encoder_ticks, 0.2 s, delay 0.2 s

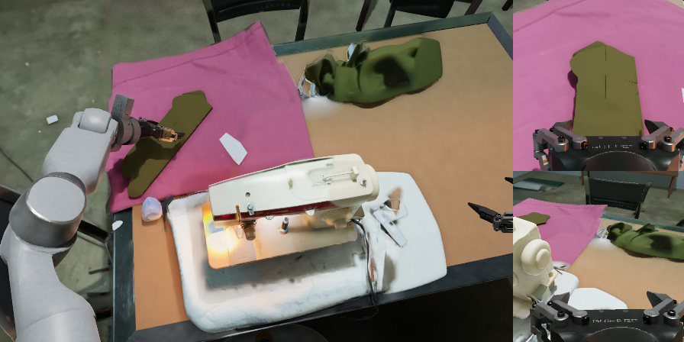R joints -142 49 112 121 53 -31 -49, 299 -479 302, 77 26 -58, 35 -94 3, 102. L joints -11 -69 106 -26 -108 15 39, 766 176 31, 44 -49 -75, -63 -76 13, 100. Camera 108 33 948, 45 -9 -89, -19 -98 0
431,2601,3320,3421,2654,1690,1494,102,1927,1259,3259,1757,823,2214,2496,100

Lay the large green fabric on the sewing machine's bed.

431,2601,3320,3421,2654,1690,1494,102,1896,1278,3259,1693,823,2214,2466,102
